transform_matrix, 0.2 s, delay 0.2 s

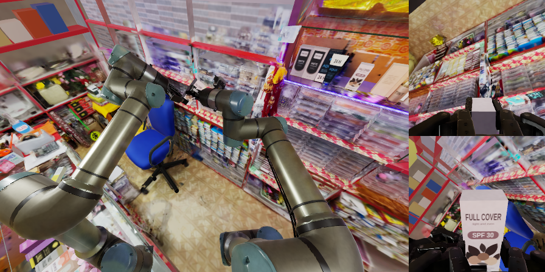R 551 -39 581, 79 51 -34, 11 -66 -74, 46. L 551 -1 555, 11 -67 -73, 97 24 -7, 29. Camera -75 -50 980, 67 -4 -74, -10 -99 -3
right matrix: 0.605 0.114 0.788 0.551 -0.546 -0.661 0.515 -0.039 0.580 -0.742 -0.337 0.581; gripper: 0.046
left matrix: -0.229 0.967 0.114 0.551 0.701 0.245 -0.670 -0.001 -0.675 -0.074 -0.734 0.555; gripper: 0.029

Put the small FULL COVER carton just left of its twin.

right gripper: 0.041
left matrix: -0.228 0.967 0.113 0.551 0.701 0.244 -0.671 -0.001 -0.676 -0.074 -0.733 0.555; gripper: 0.057
